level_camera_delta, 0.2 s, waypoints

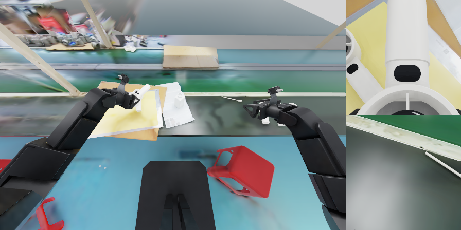R 409 409 299, -27 59 76, 93 -5 36, 65. L -206 403 335, 33 72 61, 87 2 -49, 58. Base. Camera 571, 1 87 50, 100 -1 0

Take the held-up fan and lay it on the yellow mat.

R542501499503521502501 L479505505500481500459 B500500500
